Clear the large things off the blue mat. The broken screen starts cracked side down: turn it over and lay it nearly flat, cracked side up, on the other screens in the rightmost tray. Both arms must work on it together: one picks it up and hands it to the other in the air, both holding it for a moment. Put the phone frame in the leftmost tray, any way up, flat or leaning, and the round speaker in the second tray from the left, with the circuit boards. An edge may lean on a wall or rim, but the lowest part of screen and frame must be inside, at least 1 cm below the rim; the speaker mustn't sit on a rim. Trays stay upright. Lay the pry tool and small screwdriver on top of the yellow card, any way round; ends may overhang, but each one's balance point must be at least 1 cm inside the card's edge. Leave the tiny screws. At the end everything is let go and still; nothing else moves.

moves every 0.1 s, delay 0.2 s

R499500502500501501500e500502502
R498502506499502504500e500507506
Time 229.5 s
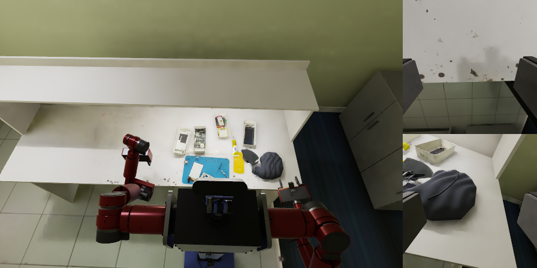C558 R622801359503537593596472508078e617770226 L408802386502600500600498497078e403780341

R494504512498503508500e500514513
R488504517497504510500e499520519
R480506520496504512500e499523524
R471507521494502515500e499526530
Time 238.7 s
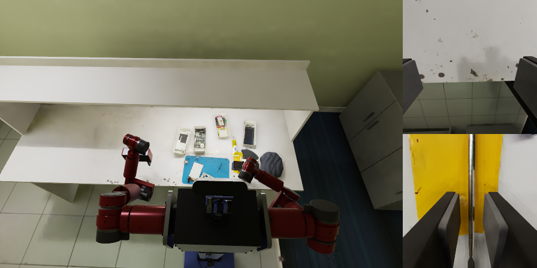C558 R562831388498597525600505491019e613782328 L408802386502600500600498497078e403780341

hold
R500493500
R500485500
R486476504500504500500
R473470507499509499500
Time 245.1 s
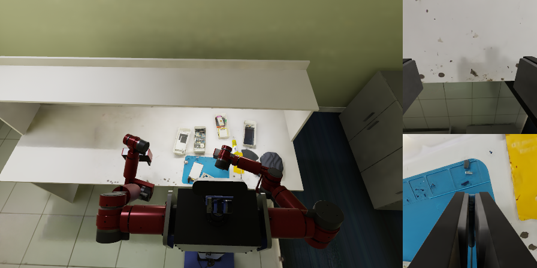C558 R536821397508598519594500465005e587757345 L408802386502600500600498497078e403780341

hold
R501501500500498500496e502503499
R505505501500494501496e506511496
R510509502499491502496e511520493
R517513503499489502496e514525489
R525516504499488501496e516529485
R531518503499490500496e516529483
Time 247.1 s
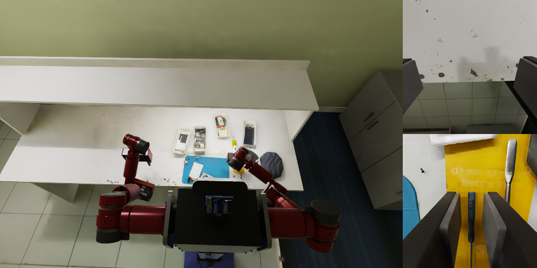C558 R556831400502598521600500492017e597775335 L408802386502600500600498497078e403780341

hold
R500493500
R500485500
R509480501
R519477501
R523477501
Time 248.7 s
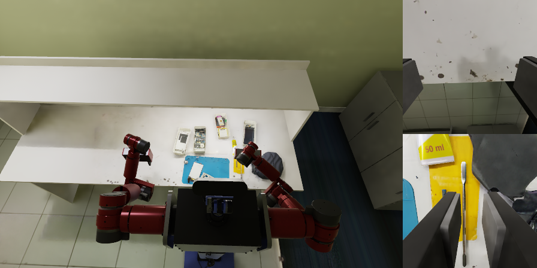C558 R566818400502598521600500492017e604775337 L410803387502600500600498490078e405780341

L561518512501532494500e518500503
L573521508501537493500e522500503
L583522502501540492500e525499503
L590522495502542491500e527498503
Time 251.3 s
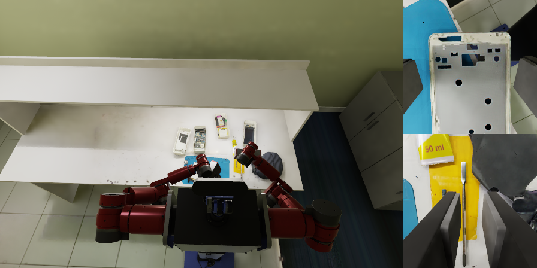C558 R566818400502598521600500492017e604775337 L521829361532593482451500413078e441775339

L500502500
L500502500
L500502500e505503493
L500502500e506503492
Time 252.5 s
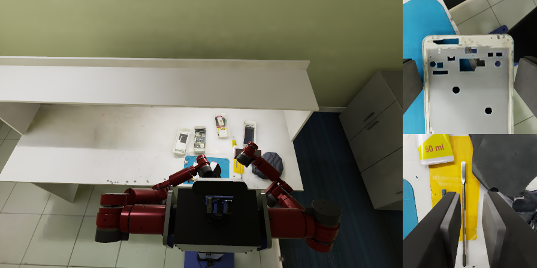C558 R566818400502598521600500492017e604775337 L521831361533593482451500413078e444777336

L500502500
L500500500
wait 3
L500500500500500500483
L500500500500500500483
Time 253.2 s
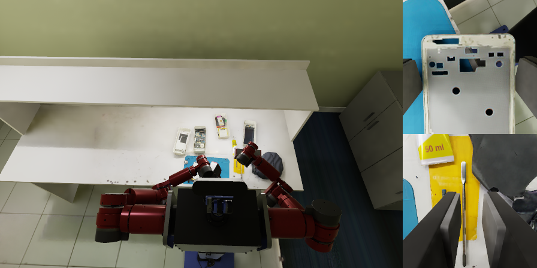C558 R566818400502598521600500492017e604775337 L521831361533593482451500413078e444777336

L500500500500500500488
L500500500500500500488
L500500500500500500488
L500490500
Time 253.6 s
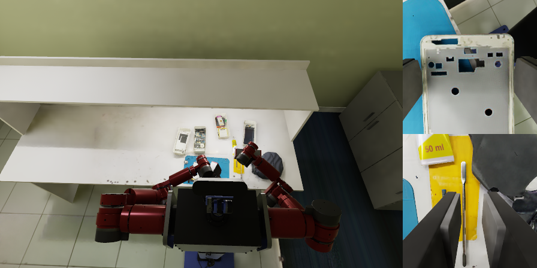C558 R566818400502598521600500492017e604775337 L521831361533593482451500413073e444777336

L500480500
L493472512501492499490
L486468524501484498490
L482468528501482497490
L482469528502482498490
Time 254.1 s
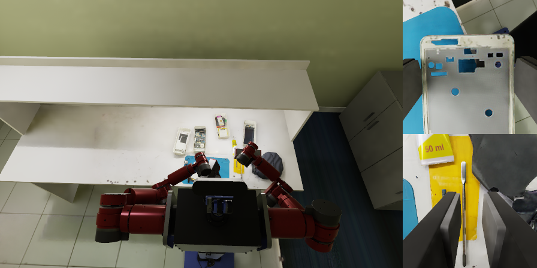C558 R566818400502598521600500492017e604775337 L518820366535592486462500408073e443776337

L482469528502482498490
L483468527501483497490
L490481516501490499490
L499495504
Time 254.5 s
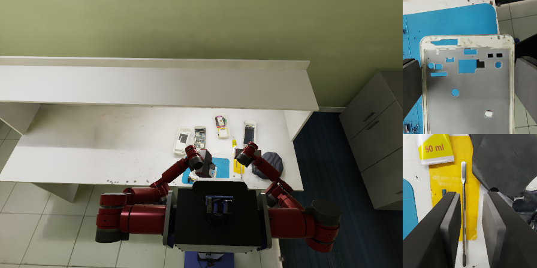C558 R566818400502598521600500492017e604775337 L510806379541591498489503401073e440776339

hold
Le496499503
Le496499503
hold
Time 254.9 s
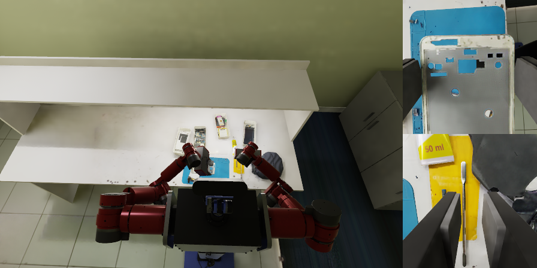C558 R566818400502598521600500492017e604775337 L510805379541591499491503400073e440776339

hold
hold
hold
hold
hold
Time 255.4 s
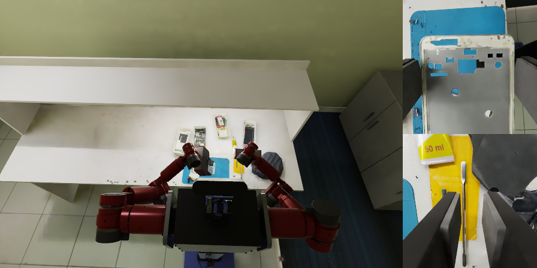C558 R566818400502598521600500492017e604775337 L510805379541591499491504401073e439775340

L499501503500499500490e499500501
L496503510499494500490e498499502
L493506520499487501490e496498504
L489508530499481502490e494497506
L483510538500476502490e493497507
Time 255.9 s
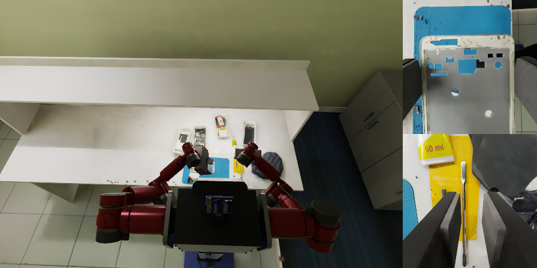C558 R566818400502598521600500492017e604775337 L509807384540591503501503400073e438775341

L479510544500473501490e491497507
L474510548500471501490e491495509
L469509553502469500490e490494510
L466508553503468499490e489494509
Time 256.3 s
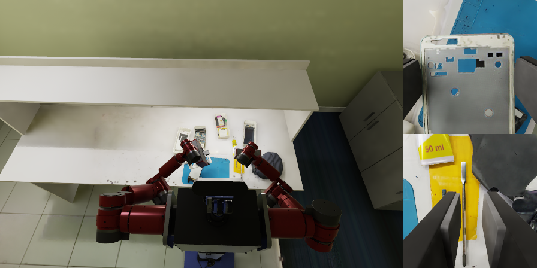C558 R566818400502598521600500492017e604775337 L499811406533592521547503412073e434773345

L461506553503468499490e489493510
L460503550504469498490e490492510
L459501548505470497490e490493509
L460500543505474496490e490493508
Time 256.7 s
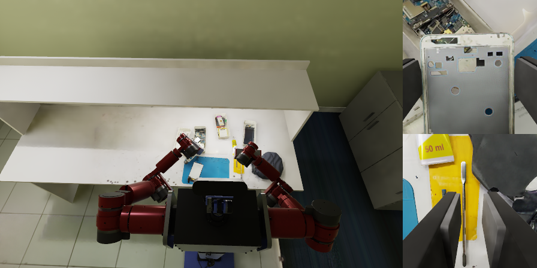C558 R566818400502598521600500492017e604775337 L486813427523590538580504440073e431771348

L463498537505477496490e491493508
L467498531504481497490e493493507
L473498525504485497490e494494506
L479497518503488498490e495496504
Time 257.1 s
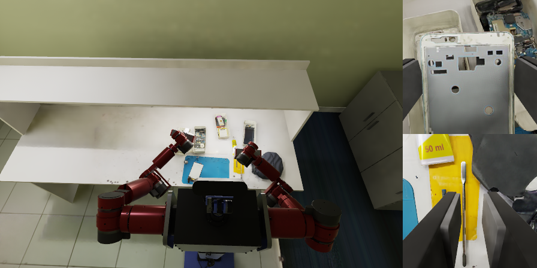C558 R566818400502598521600500492017e604775337 L471813444513585550596502473073e427768351

L487499510501493499490e498497502
L496499504e499499501
hold
hold
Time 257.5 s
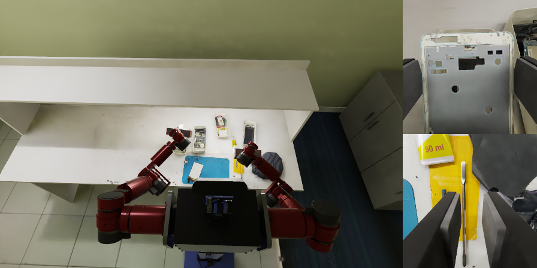C558 R566818400502598521600500492017e604775337 L465812449509584554599500484073e426766353

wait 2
L500509500e499503498
L500526500e499506495
L499530499e499507495
L499516498e499504497
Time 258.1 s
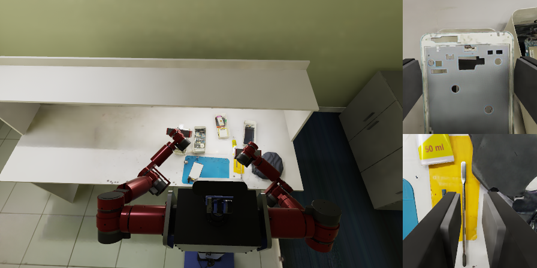C558 R566818400502598521600500492017e604775337 L465817449509583554599500484073e426767353

L500503499
hold
hold
hold
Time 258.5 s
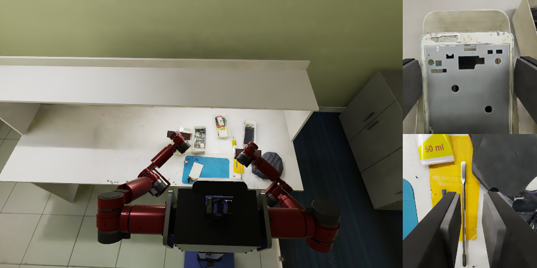C558 R566818400502598521600500492017e604775337 L465821449509584554599500484073e426768352

L500500500500500500514
L500500500500500500506
hold
hold
hold
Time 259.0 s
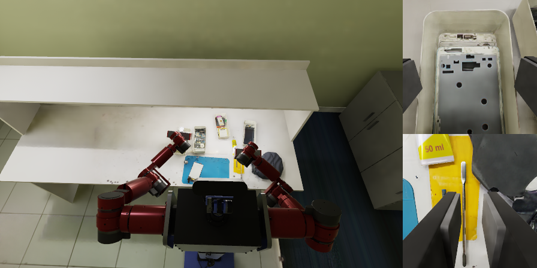C558 R566818400502598521600500492017e604775337 L465821449509584554599500484079e426768352

hold
L500493500
L500485500
L502479489500503500500
L505475478500506500500
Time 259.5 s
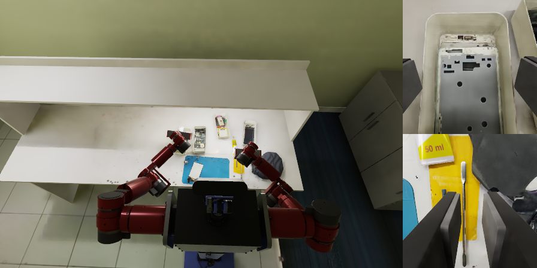C558 R566818400502598521600500492017e604775337 L465818449509584554599500484079e425768352

L505476475499507500500
L505475474498507500500
L505475475499506500500
L505475475499506501500
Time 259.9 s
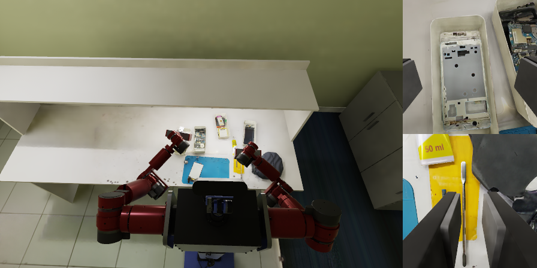C558 R566818400502598521600500492017e604775337 L467807438513585551597500475079e424771350

L503486486499504500500
L502497498
L500501500
hold
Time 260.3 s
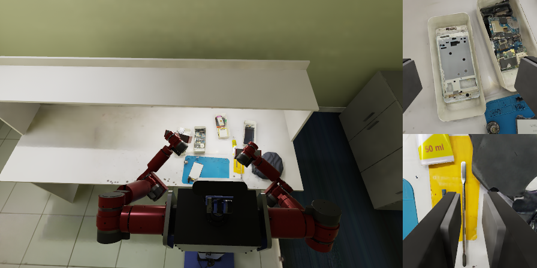C558 R566818400502598521600500492017e604775337 L468800432516585549595500469079e423773348

hold
L500507494500502501500e497505496
L503524477500506502500e488518485
L507542456498511502500e479530472
L510550440496515502500e476533464
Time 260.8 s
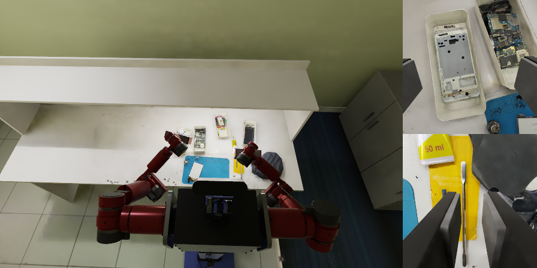C558 R566818400502598521600500492017e604775337 L469804428517585549594501465079e420777345

L511546437495515501500e477529464
L507531454496510500500e484518474
L502513481498503500500e493507489
L500503495
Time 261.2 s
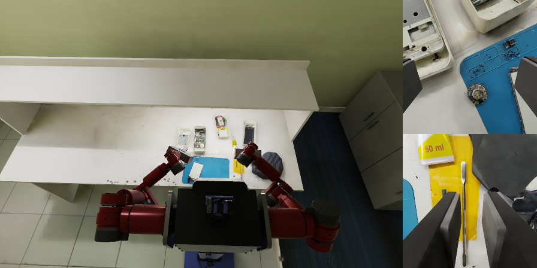C558 R566818400502598521600500492017e604775337 L472821405525588540585500448079e413786334

hold
hold
hold
L500501500500500500464
L500502500500500500464
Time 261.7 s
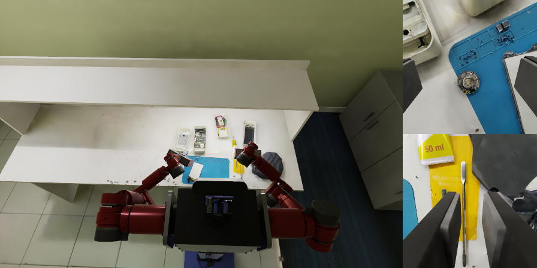C558 R566818400502598521600500492017e604775337 L472822404525588540585500448079e411788332

L500503500500500500481
L500503500
hold
L500501500
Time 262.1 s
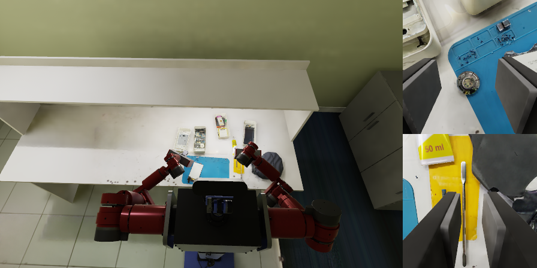C558 R566818400502598521600500492017e604775337 L472823404525588540585500448045e411788332

L500502500
L500503500
L500503500
L500503500
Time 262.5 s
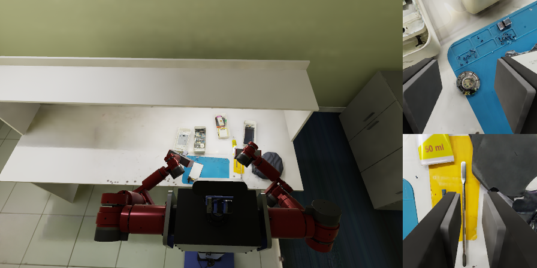C558 R566818400502598521600500492017e604775337 L472824404525588540585500448044e411788332

L500503500e504502496
L500502500e504503495
L501502500
L500503500
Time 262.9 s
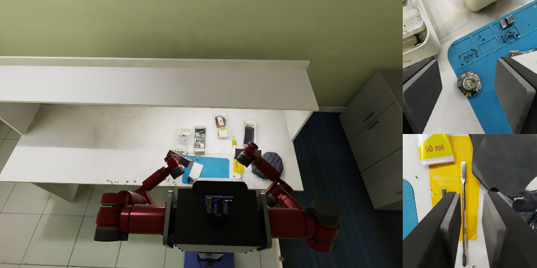C558 R566818400502598521600500492017e604775337 L472825404525588540585500448044e412789331

L500503500
L500503500
L500502500
L500502500
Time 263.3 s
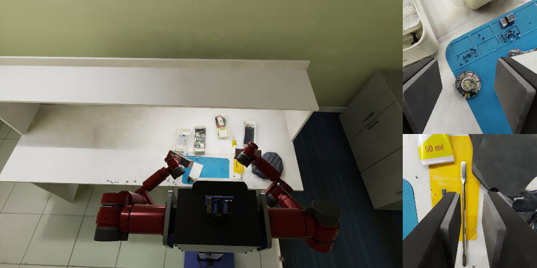C558 R566818400502598521600500492017e604775337 L472826404525588540585500448044e412789330

L500503500
L500503500
L499503500
L499502500
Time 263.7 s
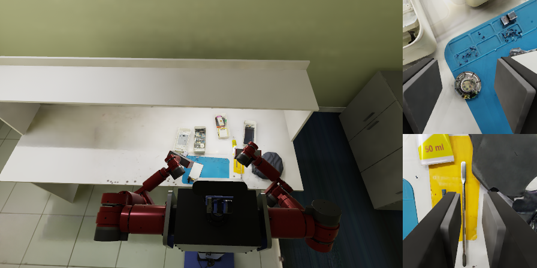C558 R566818400502598521600500492017e604775337 L472827404525588540585500448044e412789330

L500502500
L500503500
L500503500
L500503500
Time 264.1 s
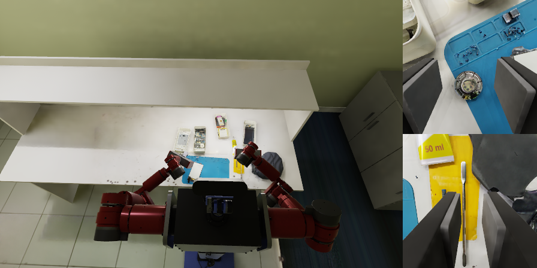C558 R566818400502598521600500492017e604775337 L472827404525588540585500448044e412789330

L500503500
L500502500
L500502500
L500503500
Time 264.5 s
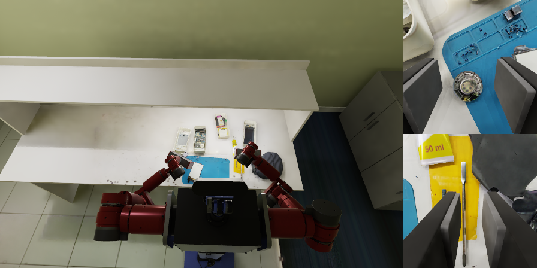C558 R566818400502598521600500492017e604775337 L472828404525588540585500448044e412790329

L500503500
L500503500
L500503500
L500503500
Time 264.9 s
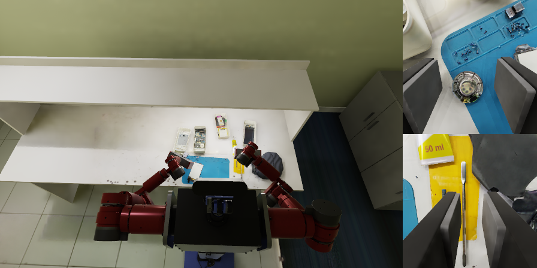C558 R566818400502598521600500492017e604775337 L472830404525588540585500448044e412790329

L500502500
L499502500
hold
hold
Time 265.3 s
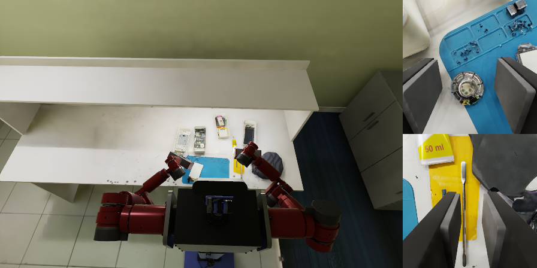C558 R566818400502598521600500492017e604775337 L472830404525588540585500448044e412790329

hold
hold
L500500500500500500468
L500500500500500500468
L500500500500500500485
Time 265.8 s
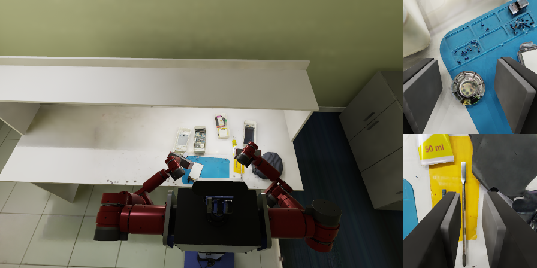C558 R566818400502598521600500492017e604775337 L472831404525588540585500448028e411790329

L500500500500500500487
L500500500500500500487
L500500500500500500487
L500493500
L500485500
L509475513502499499490
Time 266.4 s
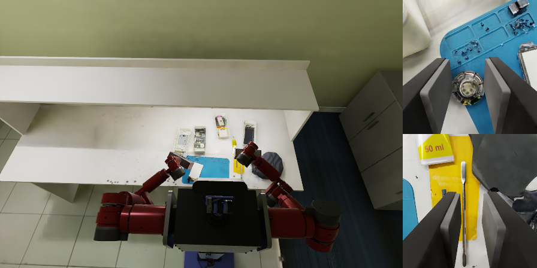C558 R566818400502598521600500492017e604775337 L472830404525588540585500448027e412789330

L518468525503498499490
L521464529502497499490
L520464529503496498490
L512478517502498498490
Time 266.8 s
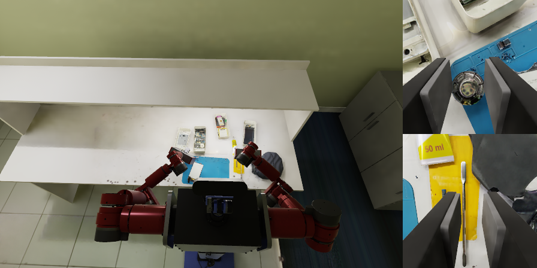C558 R566818400502598521600500492017e604775337 L477818411524587542587500450027e417785336

L504493504
hold
hold
hold
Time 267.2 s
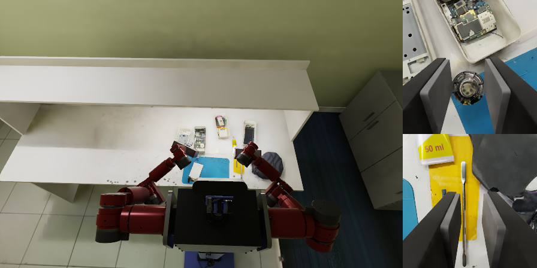C558 R566818400502598521600500492017e604775337 L481813416525586544588500452027e422780341

L502500504e502498502
L508502512501498500490e506494506
L515504522502497500490e511489511
L519505529502497499490e515484514
L521504531503496498490e517481515
L520504530503496499490e517479515
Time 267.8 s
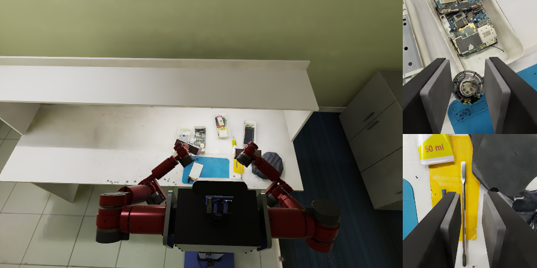C558 R566818400502598521600500492017e604775337 L488815426524585548590500456027e427775345

L517504525502497499490e516480513
L512503519e513484510
L507500511501499500490e508489506
L503499504501499500490e503496502
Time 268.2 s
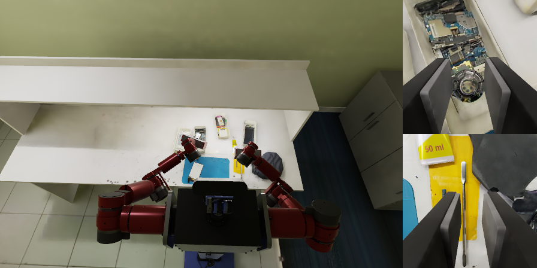C558 R566818400502598521600500492017e604775337 L494817435523583550591500459023e432770349

hold
hold
hold
hold
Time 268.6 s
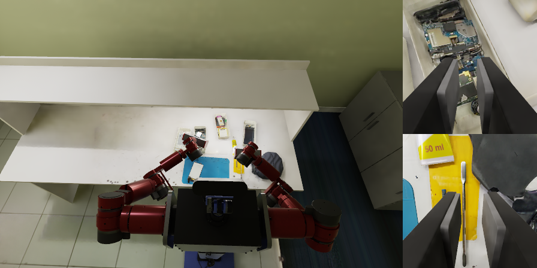C558 R566818400502598521600500492017e604775337 L495817436523583551592500460014e433768350

hold
L500502496498497500523
L500503493496493501523
L501503492496493501508
